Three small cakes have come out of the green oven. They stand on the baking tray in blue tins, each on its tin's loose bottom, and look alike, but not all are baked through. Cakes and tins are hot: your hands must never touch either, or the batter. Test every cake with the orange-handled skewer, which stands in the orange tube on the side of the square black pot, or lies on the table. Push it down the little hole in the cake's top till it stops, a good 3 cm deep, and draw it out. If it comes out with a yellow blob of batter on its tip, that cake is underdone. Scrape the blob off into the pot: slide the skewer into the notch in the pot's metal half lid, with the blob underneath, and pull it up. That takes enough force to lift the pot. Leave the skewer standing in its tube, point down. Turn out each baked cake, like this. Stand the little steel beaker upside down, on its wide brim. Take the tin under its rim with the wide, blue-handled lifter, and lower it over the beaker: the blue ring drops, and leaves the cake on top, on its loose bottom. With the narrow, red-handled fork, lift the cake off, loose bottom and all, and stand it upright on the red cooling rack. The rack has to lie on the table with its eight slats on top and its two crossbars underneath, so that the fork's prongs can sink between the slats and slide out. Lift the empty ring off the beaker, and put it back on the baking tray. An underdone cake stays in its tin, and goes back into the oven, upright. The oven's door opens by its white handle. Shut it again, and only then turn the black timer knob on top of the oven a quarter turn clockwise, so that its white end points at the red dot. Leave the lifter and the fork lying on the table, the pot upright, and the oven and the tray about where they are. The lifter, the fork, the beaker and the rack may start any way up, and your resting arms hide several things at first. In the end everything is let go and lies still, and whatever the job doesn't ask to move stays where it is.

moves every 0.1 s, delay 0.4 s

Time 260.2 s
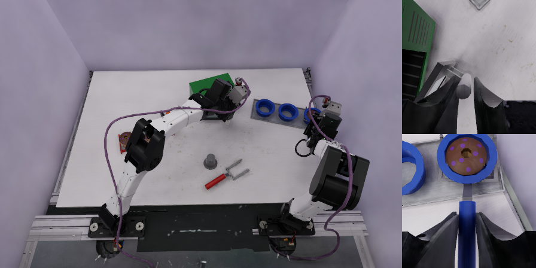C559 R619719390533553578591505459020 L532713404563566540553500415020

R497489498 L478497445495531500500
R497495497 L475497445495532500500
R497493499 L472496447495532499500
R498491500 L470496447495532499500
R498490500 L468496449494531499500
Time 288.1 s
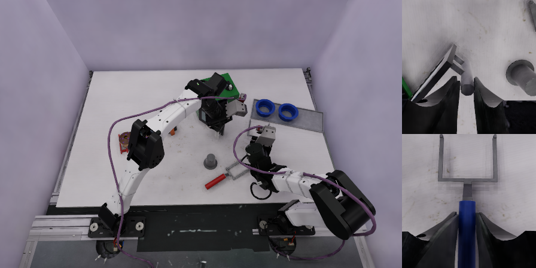C559 R559724372520540589597505476020 L521711388554584499507494400020

R496509503504499501490 L515498553510470490500
R498512501503499501490 L511497554510470491500
R501512498 L506497556510469491500
R502513495 L501497557510469492500
R503511494500499499490 L496498557510469493500
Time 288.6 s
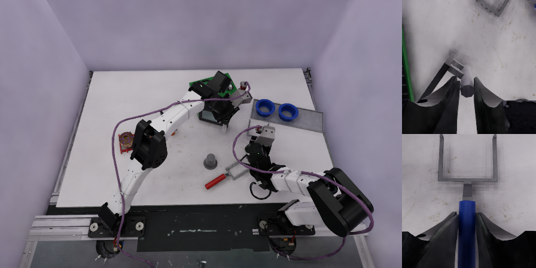C559 R559725373520540589597505475020 L529711398559578517535494407020

R503509493 L491498557510470493500
R503506493500499499524 L488499553510472495500
R503506493500499499524 L485499549509474496500
R504506493499499498522 L479504542505476500500
R504508492498499498500 L472510535501476504500
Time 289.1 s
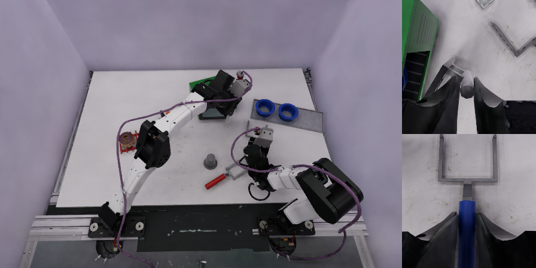C559 R558728374520539590597506475020 L533711411556572541563495422020

R503498485496498497500 L476508528501483503500
R502487479494498496500 L480505522502489503500
R496476483495492496516 L481504521504491503500
R491472492496487497516 L482504521504492503500
R489478504496482495511 L491498515506497501519
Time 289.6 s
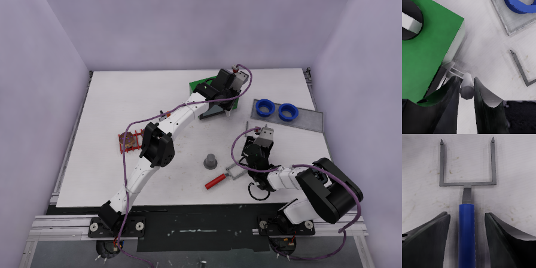C559 R558728374520538590597507475043 L533712418550569552576494435020

R484484511495476494500 L501493508509503499519
R482486521497472494500 L504493503508505499513
R478483527500469495500 L506487501509507498500
R476484531499467495500 L502476499507504498500
R474484533499464495500 L494464496504502499500
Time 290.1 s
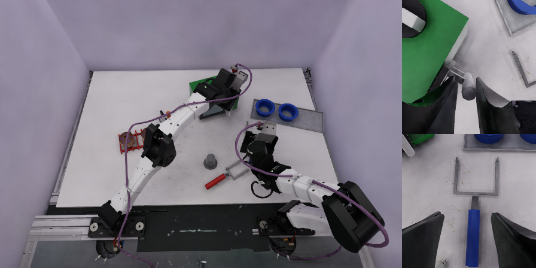C559 R556714374513535593598509483059 L533713418548570552577494437031

R474483533499464497500 L492451496506501497500
R476484529498465497500 L490445495506500497500
R476487525497465497500 L488439501511499493500
R476488523497465497500 L486438506514498490500
R476487523497466498500 L480450502514498491500
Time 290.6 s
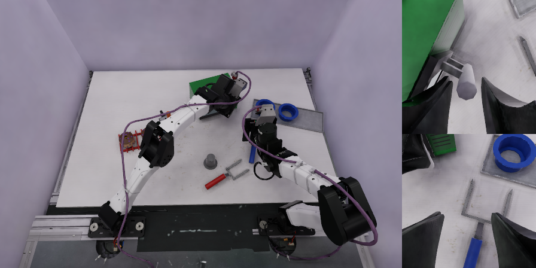C559 R554706389488537592599504511059 L530718415545575548575497434038

R478487522497466498500 L479453501515498490500
R478487521497466498500 L474459498514498491500
R479487520498467499500 L470462495513497491500
R479488518497467499500 L469465493513497491500
R480489517497467500500 L469467490512498492500
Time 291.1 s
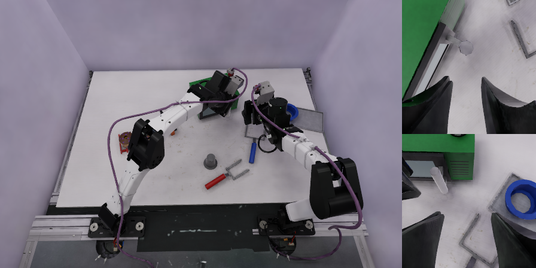C559 R552699403465539586593503536059 L524708409547574549575497434038

R481489516496467500500 L469468490512498492500
R482489515496468501500 L469470489512498493500
R483495516496472501500 L468472488511498493500
R483499517497476501500 L468474487511498493500
R483509514497480501500 L468475487510498493500
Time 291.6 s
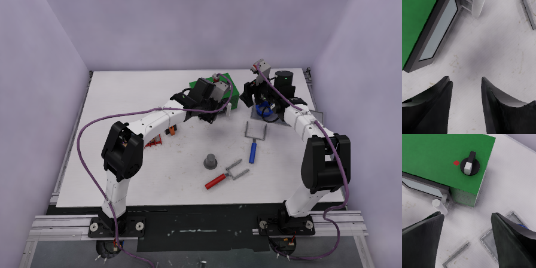C559 R548690419443540572579501562059 L511705399546572552577497436038

R482515512497483501500 L467478486510499494500
R481522506497486501500 L468479485509499494500
R479525502498488502500 L468480484509499495500
R482519495498490503500 L468483482508499495500
R483510492499490503500 L469485482507499496500
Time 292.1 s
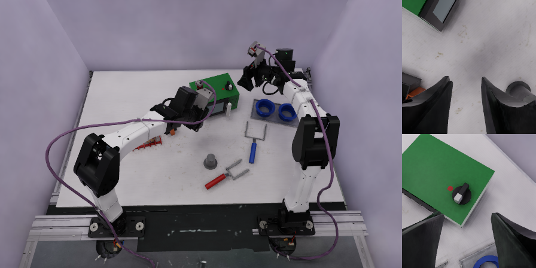C559 R545686434430540558563499577059 L497702389546569555579497438038

R484501491501491503500 L478488489507500496500
R486499492501491503500 L481488491507499496500
R486499492501491503500 L482491491506499497500
R487499492501492503500 L481493490505499497500
R486500492501492503500 L486491495505500497500
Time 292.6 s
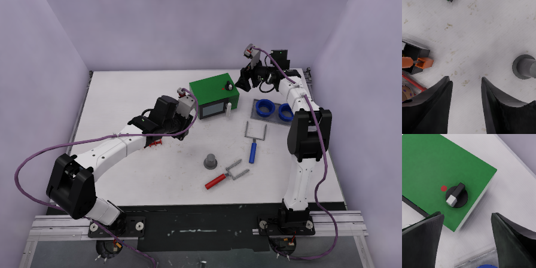C559 R543693438428543554561501579059 L483699380545567558580498440038

R486500491501492504500 L488492496505500497500
R486500491501492504500 L489495496504500498500
R487500492501492504500 L488497495504500498500
R487501491500492503500 L489495496504500498500
R487501491500492503500 L490495497505500498500
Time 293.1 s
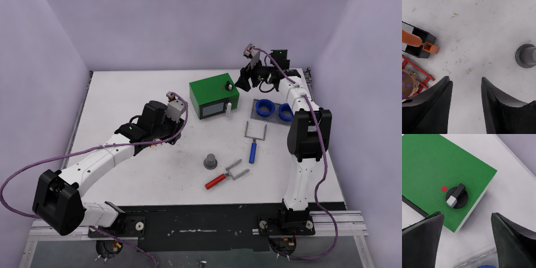C559 R543693438428543554560500580059 L477697375546565561581497442038

R487501491500492503500 L491496497504501498500
R487501490500492503500 L491497497504501498500
R487501490500492503500 L491497498504500498500
R487501490500492503500 L494497500504500498500
R487501490500492503500 L496497501504501499500
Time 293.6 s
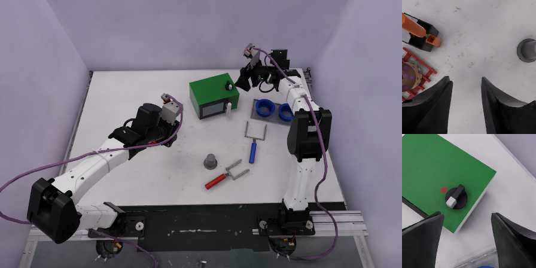C559 R543693438428543555560500580059 L474696372546564562582497442038

R487501491500492503500 L498497503504501499500
R488502491500492503500 L498497503504501499500
R491502492499494503500 L498497504504500498500
R494503494499495502500 L498497504504500498500
R495503495499496502500 L498497504504500498500
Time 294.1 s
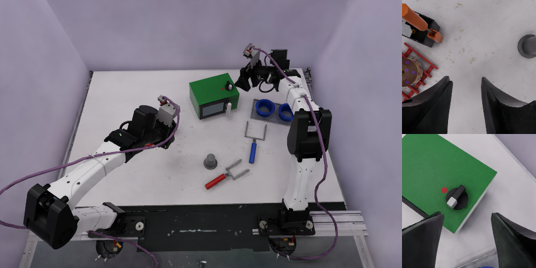C559 R542693438427542554560500580059 L472696371546564562582497443038

R496504495499496502500 L499497504504500498500
R496504495499497502500 L499497504504500498500
R496504495499497502500 L500496504504501498500
R496504495499497502500 L500495505504501498500
R496504495499497502500 L500494505504501498500
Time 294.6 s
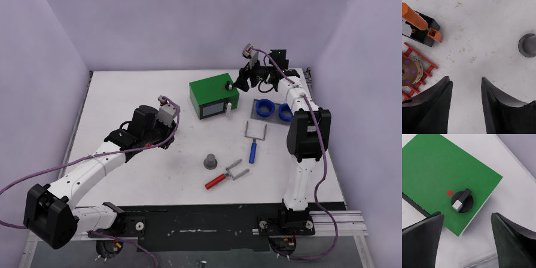C559 R541692437425541552557500582059 L471697371545564562582497443038

R496504495499497502500 L501494505504500498500
R496504495499497502500 L501495504504500498500
R496504496499497502500 L501495504504500498500
R497504496499497501500 L501495504504500498500
R498504497 L501495504504500498500
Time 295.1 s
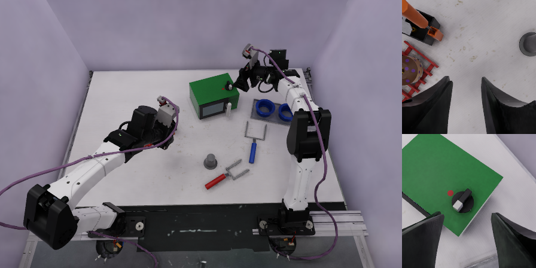C559 R541692437425541552557500582059 L471697371545565561582497442038

R499504497 L501494504505500498500
R499504497 L501495504504500498500
R499505498 L501495505504500499500
R499505498 L501496505503500499500
R499505498 L501497504
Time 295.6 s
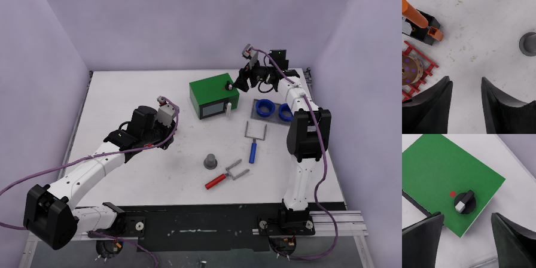C559 R540692437423540550555501583059 L471697370546564562582497442038

R499505498 L501497504
R499505498 L501497504
R499505498 L501497504
R499505498 L501497504
R499505498 L501497504
R499505498 L501498503
R500505498 L500499502
R500504498 L500500501
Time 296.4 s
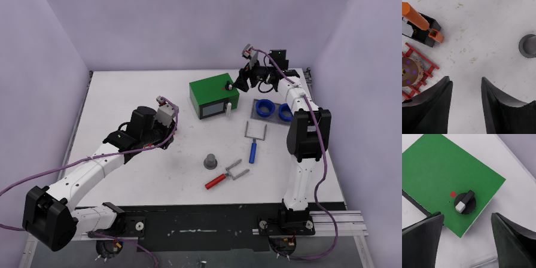C559 R540692437423540550555500584059 L471696371546563563582497442038

R500503499
R500503499
R500503499
R500503499
R500503499
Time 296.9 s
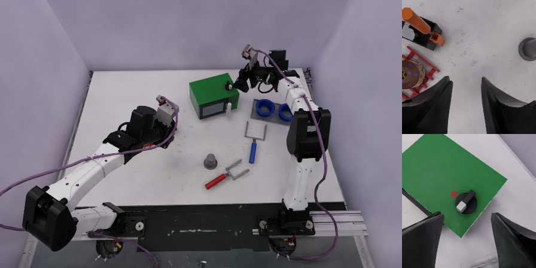C559 R540692436423540550554501584059 L471695372547561564582498442038

R500503499
R500503499
R500503499
R500503499
R500502499
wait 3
R498512503498502500500
R495523507498504500500
R491528509498504500500
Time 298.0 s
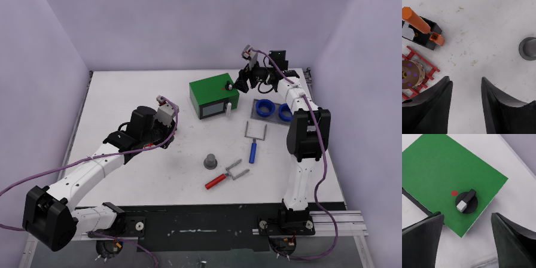C559 R540693436423540549554501584059 L471696371547561564582498442038

R489527511499504500500
R491517512500504500500
R494508513502504500500
R497504512502505500500
R498504512502505500500
R498506511501505499500
R497509510501504499500
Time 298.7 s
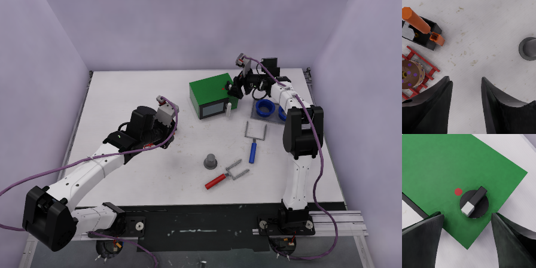C559 R535704436422542546553505585059 L471696371547561564582498442038

R499508507500504499500
R500508505498504499500
R501507504497504499475
R502506504498504499475
R502506504498504499483
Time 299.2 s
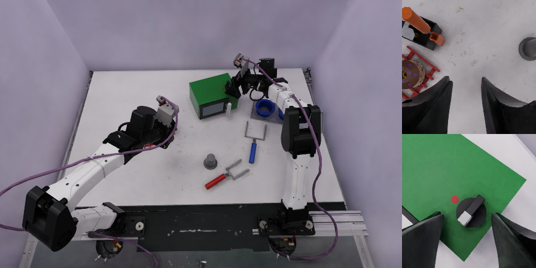C559 R533705439422540548553502585059 L471696371547561564582498442038

R500506500496502500500
R500506500497502500500
R500505500497502500500
R502496504499510501506
R504487508501518502500
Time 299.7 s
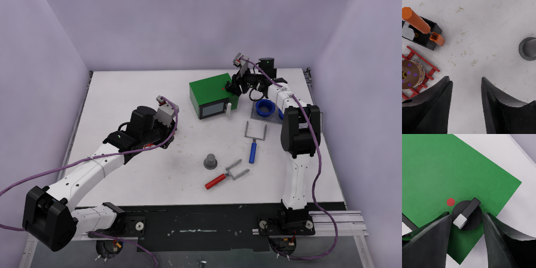C559 R533705440423540550554501584038 L471696371547561564582498442038

R504487508501525502500
R505487507500528502500
R506488506500529502500
R507488506500529502500
R507489506500529502500
R508489505500529502500
R508489504500529503500
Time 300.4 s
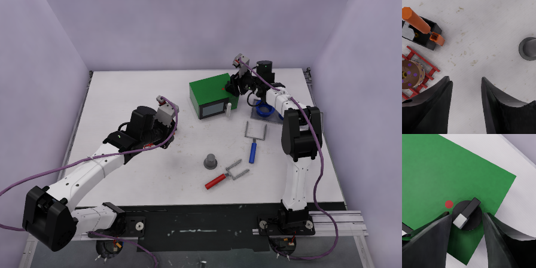C559 R534705439433539563569501573038 L471696371547561564582498442038

R508490503500529503500
R509490503500529503500
R510491502500529503500
R510491502500529503500
R510491501501529504500
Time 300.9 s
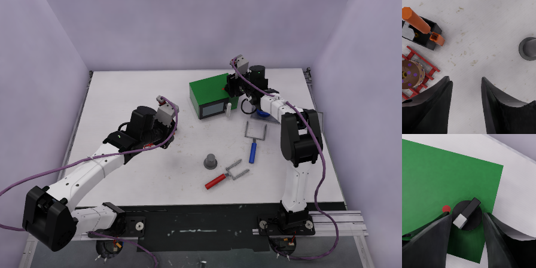C559 R534705439450540577584501554038 L471696371547561564582498442038

R510494502499529503500
R510496503498529502500
R510498502498529502500
R510499501498529502500
R511499500498529502500
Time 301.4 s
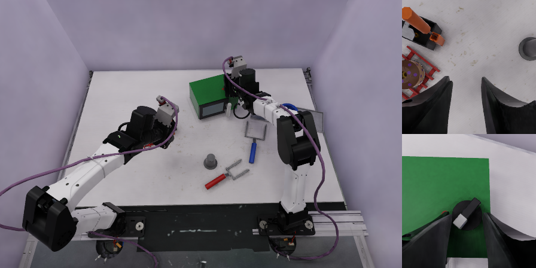C559 R534705438472541587595501530038 L471696371547561564582498442038

R511500500498529502500
R511500499498529501500
R511500498498529501500
R511500498499529501500
R511500497499529501500
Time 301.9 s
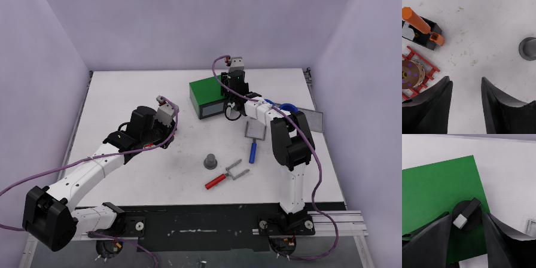C559 R533705437495541591600502504038 L471696371547561564582498442038

R512500496499529500500
R512501495499529500500
R512501494500528500500
R512501493500528499500
R512501493500527499500
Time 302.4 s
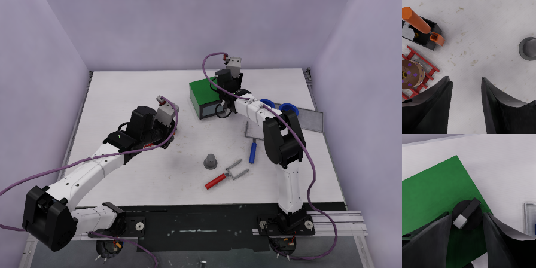C559 R533705437520542588597502477038 L471696371547561564582498442038

R511501493500527499500
R507499497501519500500
R503498501502511500500
R502497501503505500521
R502497502503504500521
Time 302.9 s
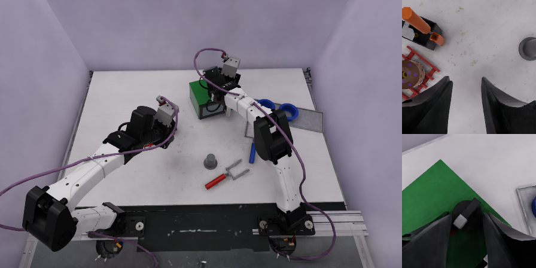C559 R532705436543543580588502452038 L471696371547561564582498442038

R502497501503504500516
R502497501503503500500
R499487496503503500500
R496477491503503500500
R492472486503503500500
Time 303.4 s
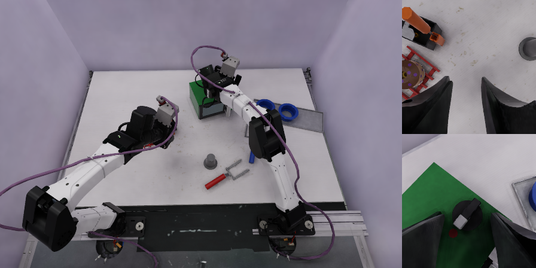C559 R532705436549543575583502445058 L471696371547561564582498442038

R489467483503503500500
R487462479504503501500
R489457476505505501500
R497461482505506501500
R505463488507506500500
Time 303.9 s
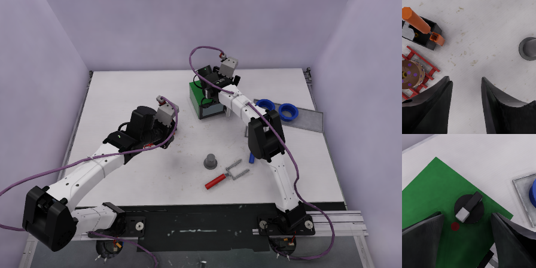C559 R530705434549544575584501445058 L471696371547561564582498442038

R512467495507507500500
R515470498507507499500
R516470498507507499500
R515469499508507499500
R514468500508507499500
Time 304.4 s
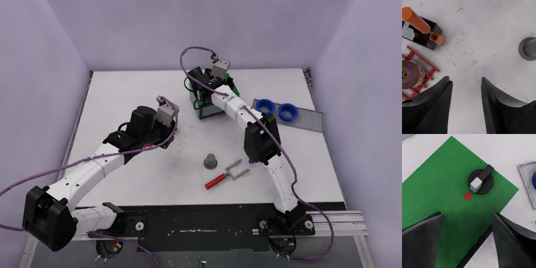C559 R522701428546547575585501448058 L471696371547561564582498442038

R514468500508507500500
R515468500509507500500
R514468501509507500500
R514468501509507500500
R514468501509507500500
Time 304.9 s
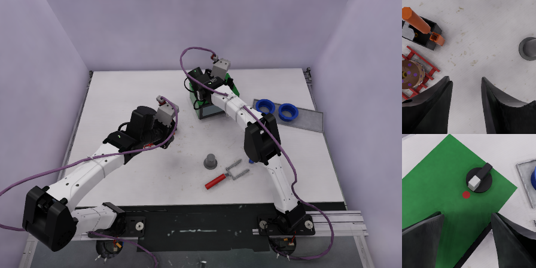C559 R522702427546548575585499448058 L471696371547561564582498442038

R514468501509507500500
R514468501509507500500
R514468501509507500500
R513468501509506499500
R510471500507505499500
R508478500505504499500
R506488501503503499500
R505494500502502498500
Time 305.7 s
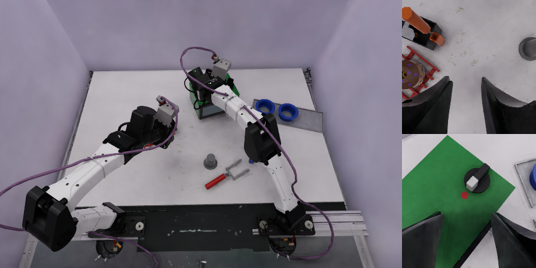C559 R523699427548546575584501446058 L471696371547561564582498442038

R504496500
R504496500
R504496501
R504496501
R504496501
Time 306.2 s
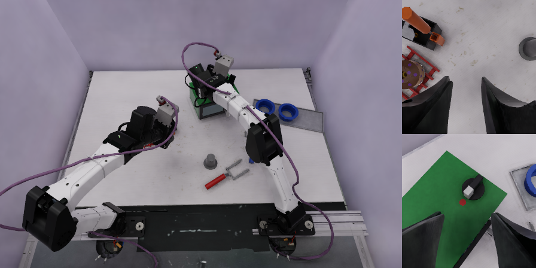C559 R524695427549543576583504444058 L471696371547561564582498442038

R504496500
R504496500
R503497500
R503497500
R503497500
R503497500
R503497500
R503497500
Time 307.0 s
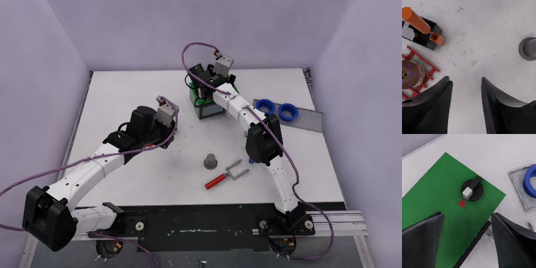C559 R524695427550543576583503444058 L471696371547561564582498442038

R503497500
R503497500
R502498500
hold
R501502501
R501503501
R500503501
R500503501
R500503501
R500503501
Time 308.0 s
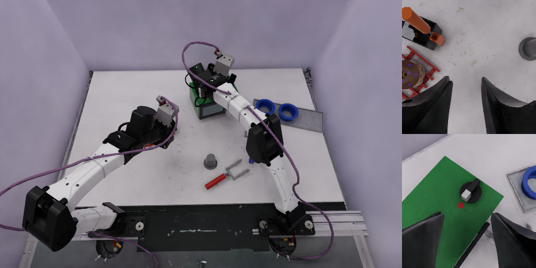C559 R525693427550541576582504443058 L471696371547561564582498442038

R500503501
R500503501
R500503501
R500503501
R500503501
R500503501
R500503500
